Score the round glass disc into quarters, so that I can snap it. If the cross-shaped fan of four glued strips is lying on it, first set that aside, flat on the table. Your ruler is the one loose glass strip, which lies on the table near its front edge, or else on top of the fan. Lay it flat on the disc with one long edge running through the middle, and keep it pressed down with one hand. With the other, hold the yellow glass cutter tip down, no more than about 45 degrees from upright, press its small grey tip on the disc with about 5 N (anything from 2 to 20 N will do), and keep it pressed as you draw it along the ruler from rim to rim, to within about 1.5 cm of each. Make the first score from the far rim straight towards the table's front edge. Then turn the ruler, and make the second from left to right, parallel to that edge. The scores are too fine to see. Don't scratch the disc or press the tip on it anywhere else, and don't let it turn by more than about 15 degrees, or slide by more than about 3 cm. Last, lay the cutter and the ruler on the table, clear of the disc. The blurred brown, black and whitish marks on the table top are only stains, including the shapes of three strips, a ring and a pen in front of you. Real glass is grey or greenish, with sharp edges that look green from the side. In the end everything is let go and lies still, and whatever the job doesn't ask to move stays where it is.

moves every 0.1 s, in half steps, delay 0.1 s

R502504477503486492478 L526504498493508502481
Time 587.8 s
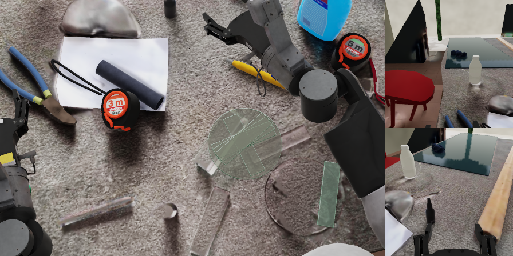C572 R518737384445529578581499558071e598728265 L420729335469524592595501532070e473727201

R501508454503470486478 L554508496485516506481
R508512446504466482486 L565506495483518507488
R510512446504466482500 L565508495481518506500
R506512445504466482500 L567506496481520506500
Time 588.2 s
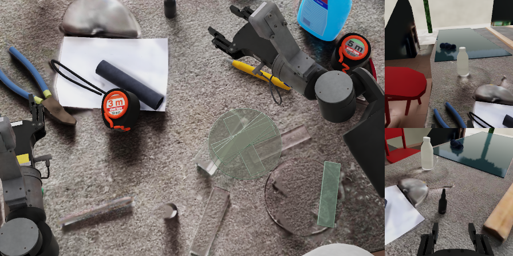C572 R518738376433533566568492573050e608725266 L430731334477533592597506522052e471727199

R508512446505466480500 L567504496483520507500
R506512445505464480500 L565502497485518507500
R506512445504464482500 L565504497483518507500
R507512443504466482500 L565506495482520509500
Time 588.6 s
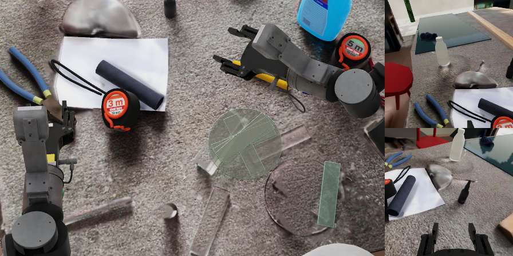C572 R519740364423541549546482587050e620719269 L444733333488544589599512508052e467725198

R508512441504466482500 L565502497482520509500
R508512439504464482500 L565504497483518507500
R509512437505464480500 L564502499485518507500
R509512437505466480500 L565504497483520507500
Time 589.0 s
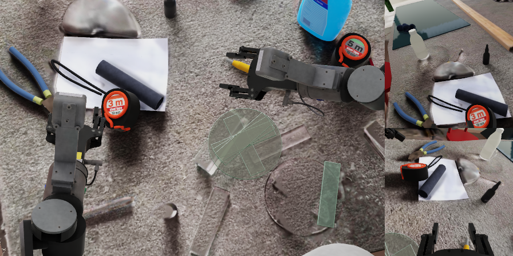C572 R520742352418549530520476595050e629712273 L457735332497555583598516492052e462724201

R507510437504464482500 L565504497483520507500
R506510439504464482500 L562502498483518507500
R508510441506464483500 L565504497483518507500
R515508446505464485500 L564500499485520507500
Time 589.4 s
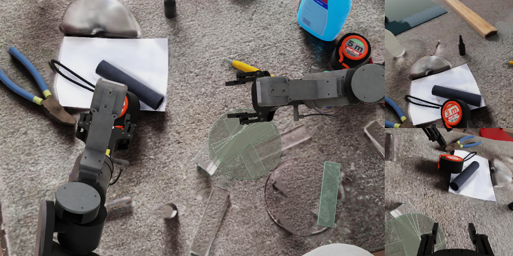C572 R522745339420559510492473596050e634705278 L471737330505566575596518477052e457721207

R522508448506466483500 L565502497483520507500
R532508456506466483500 L563506496482518509500
R538508458504464482500 L553510493478518514500e380384590
R542510464504466482500 L560512491476520515500e408386601
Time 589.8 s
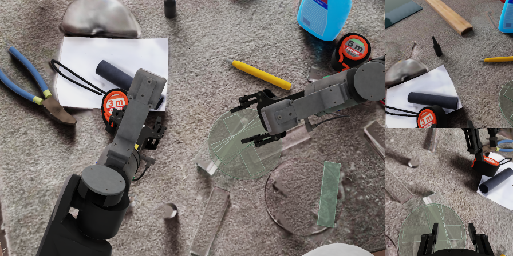C572 R527747328427568492465473590050e638698283 L484737330514573567592516463052e445713217

R544510464506466483500 L558514491473522516500e436392605
R545510463506466483500 L557510494477522517500e465404602
R543510462504466482500e512452532 L554502504484520516500
R545508463504466482500e511446536 L559502501484520509500
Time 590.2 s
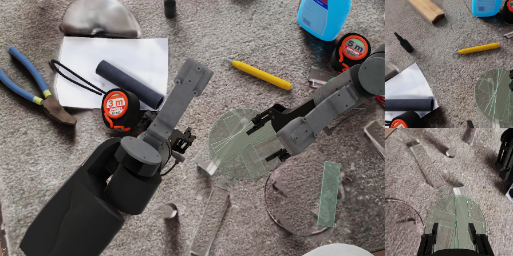C572 R535749319440576477441477577050e640692287 L498740327517584551584515448052e435695235

R552506465506464483500 L561504500483518507500
R556502467506464483500 L558502503484518509500
R560502468504466482500 L559504501484520509500e527430575
R564500469503466484500e510444520 L559506501485520507500
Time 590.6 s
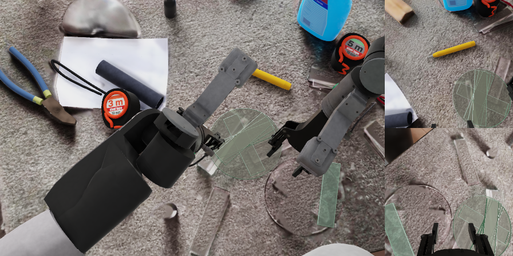C572 R546750311457584466421483558050e642684292 L511742326519591537575510435052e438684250

R564500469505466485500e512438521 L554506502487518508500
R543500485504480489500 L534504501492510506500e527448543
R532500486503482491500 L523508502492508506500e524450536
R536500481503480491500 L518512502492510506500
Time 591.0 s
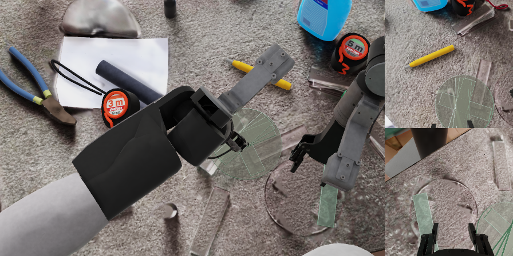C572 R557751306472588461410490541050e643676295 L521743326519595526568506427052e445674261

R536500481503480491500e504470508 L523510502492510504500
R528500486503486492500e501470509 L515508501492506504500e523458525
R519504494502488494500 L512512502494506504500e524450523
R514508496502488494500 L502512505496508505500
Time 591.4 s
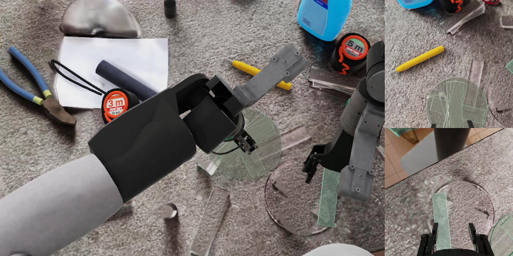C572 R563751303482590459405495530050e644672296 L525746325519596518563502423052e449667266

R511510493501490496500 L503512503497506503500
R510508497501490496500 L503510503497504503500
R510508497501490496500 L506510500495504502500e524456517
R511508500503490497500 L506510502495504502500e528448518
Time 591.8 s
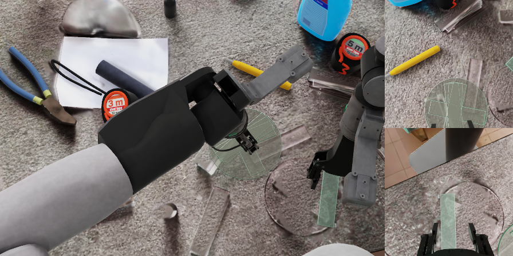C572 R565753301488590458403498523050e643671297 L526748325519597514560500420052e453663268

R511508500501492496500 L497508508498506506500
R507504498501496496500 L499506504
R503500503
Le506486502
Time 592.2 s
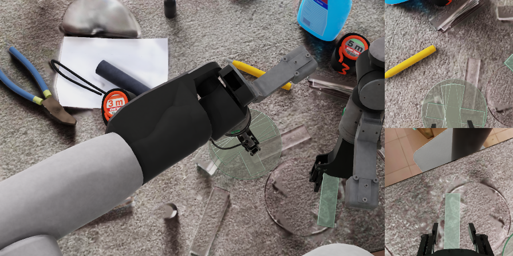C572 R567754301492591459402500519050e642670299 L527750325517598512558499419052e457657271

Le506486502
hold
hold
hold
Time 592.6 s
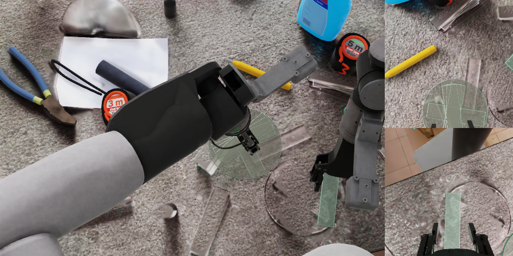C572 R567754301492591459402500519050e642670299 L527750325517598512558500418052e457656271

hold
R499512497 L504514501
R499522496 L506526500
R498524493 L507530498
R498520493 L505524498
R498516493 L504520499
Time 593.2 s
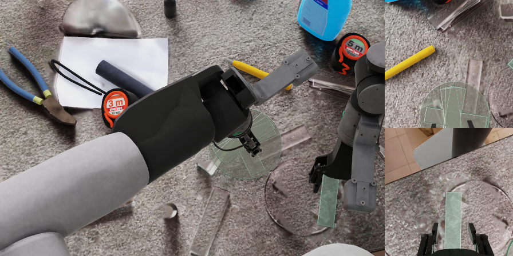C572 R567758301492591460402500519050e642671299 L528754325517598512558500419052e459658272

R500514494497502501500 L504518499e509498503
R498514495e495494507 L503516499e509496503
R499514496e495494509 L500514500
R501510503 L501514503
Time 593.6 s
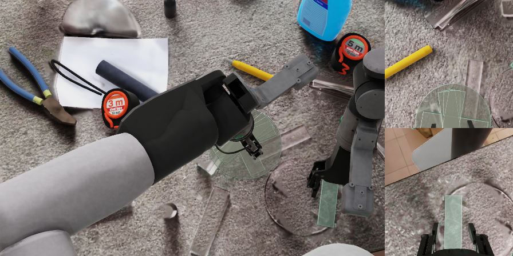C572 R567761299492591459402500520050e641671299 L529757325517598512558499418052e460658272

R501506503 L502510501
L501506498
hold
hold
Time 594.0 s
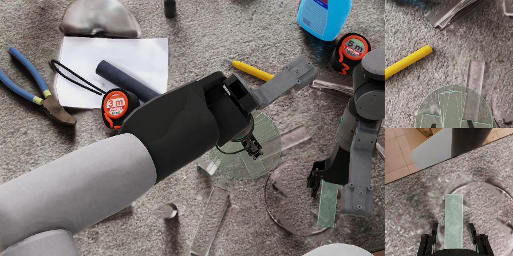C572 R567762299492591459402500520050e641671300 L529758325517598512558500419052e461659272

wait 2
R500502500500500500466 L500500500500502500463
R500502500500500500466 L500500500500502500463
R501500498501500498477 L500500500500500500475
R501500498500500500487 L499500502500500500483
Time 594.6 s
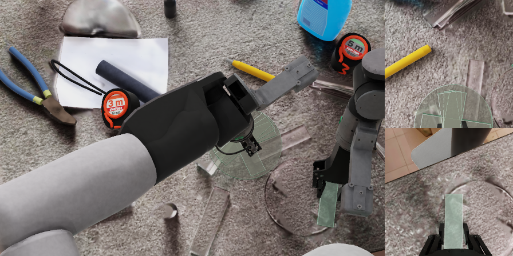C572 R567762300491591459402500520029e641671300 L529759325517598512557500418032e461659272

R501500498500500500487 L500500500500500500483
R501500498498500499487 L500500500500500500483
hold
hold
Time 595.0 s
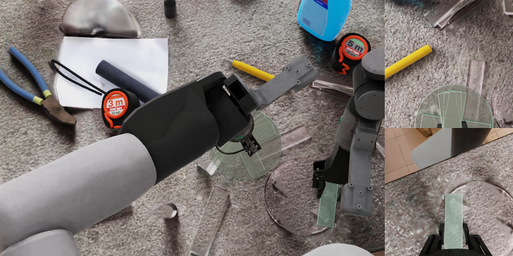C572 R567762300491591459402500520029e641671300 L529759325517598512557500418032e461659272

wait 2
R497482501 L495482496
R495464502 L492466493
R476462515502494501490 L467466484
R464472524504490501490 L447478471
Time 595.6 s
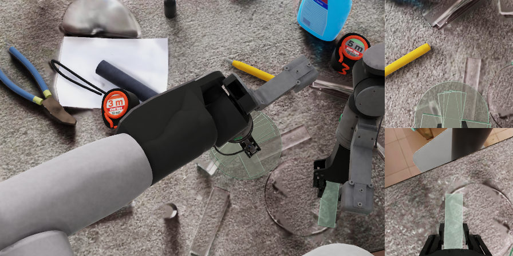C572 R566758300493590458402501519029e640671300 L527755324517598511557499418032e459657271

R464484517503492503490 L457490477
R464490524502492501490 L459494477
R454492529500488500490 L450496468
R447490537503486503490 L436498465
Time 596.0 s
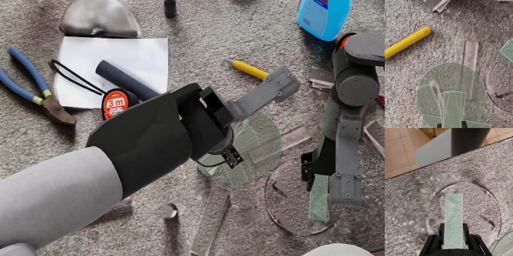C572 R560756303496590457401501513029e634671307 L519753318518598511557499418032e450654267

R442490539503486503490 L438498464e454472463
R441494537502484501490 L439498462e456470462
R441496537502484501490 L438496464
R441496537504484501490 L438496464
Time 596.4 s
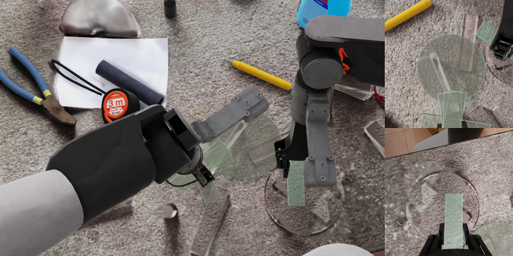C572 R549755309500590457400501502029e622670317 L507754310517598511557499418032e440649259

R439496536502484501490 L439498462
R442496533502484501490 L441498463
R444498533502486501490 L448502467
R450500529500488500490 L456504474
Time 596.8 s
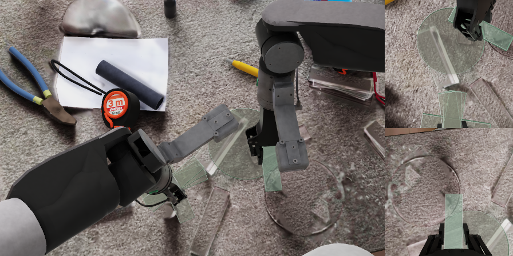C572 R538755316504591458400500491029e608667324 L495754302517598511557500418032e432647250

R457500525502488501490 L464504477
R466500520502490501490 L472502482
R480498510e465472509 L484500492
R485502507500496500490e468470508 L492506497
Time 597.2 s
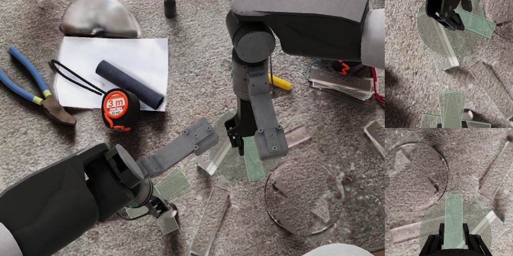C572 R531755320507591458401500484029e596665327 L489755298517598511557499418032e428646245

R485502514502494501490 L496510501
R482504511502494501490 L494514498e492520493
R485504507 L494512500e492520493
R488504504500496500490e465474503 L496510499
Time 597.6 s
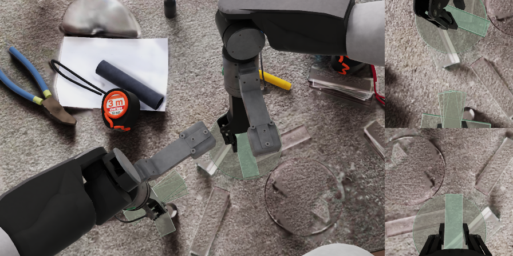C572 R528756322508591459402500481029e591662328 L488757297517598511557500418032e428647244

R488506504498494499490e461468503 L496510501
R487502512503494499490 L496510501
R489500509 L496508499
R495500502
